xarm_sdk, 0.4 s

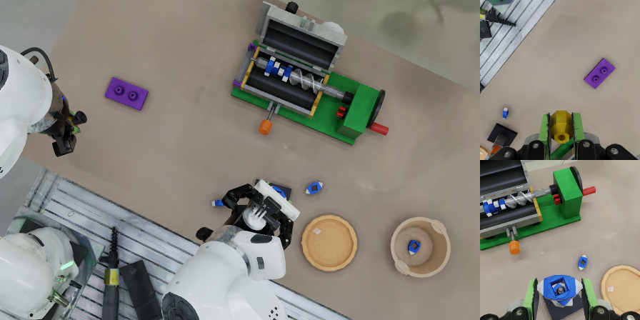R 349 -21 276, 66 -17 -73, -25 -97 0, 43. L 303 356 344, 0 0 -100, 72 70 0, 23. Camera 275 16 1325, 10 5 -99, 44 -90 0
right.set_servo_cartesian([349.5, -21.4, 276.3, 180.0, -43.0, -14.4])
right.set_gripper_position(419)
left.set_servo_cartesian([302.6, 356.1, 343.6, -179.8, -0.1, 134.3])
left.set_gripper_position(220)

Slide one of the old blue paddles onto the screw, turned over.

right.set_servo_cartesian([347.5, -21.2, 241.3, 180.2, -42.9, -14.6])
right.set_gripper_position(26)
left.set_servo_cartesian([302.5, 355.9, 343.4, -179.8, 0.0, 134.4])
left.set_gripper_position(0)
